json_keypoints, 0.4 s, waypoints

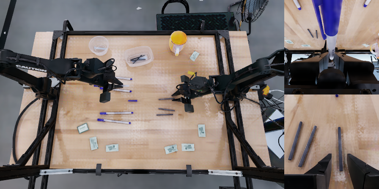R -18 -169 28, -5 76 -64, 100 6 -1, 20. L -2 87 153, 0 -76 -65, 100 -1 0, 8. Camera -309 -17 972, 31 1 -95, 1 -100 -1
{"right": {"points": [-12.3, -260.9, 105.3, -38.1, -170.6, 28.1, 1.7, -168.2, 27.8]}, "left": {"points": [-1.2, 177.5, 231.8, 12.4, 86.6, 153.4, -15.7, 86.8, 153.4]}}

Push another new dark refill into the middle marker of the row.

{"right": {"points": [-9.3, -258.4, 83.5, -34.7, -168.3, 5.8, 6.0, -166.1, 5.6]}, "left": {"points": [-1.4, 177.6, 231.8, 8.2, 86.7, 153.3, -11.8, 86.8, 153.3]}}
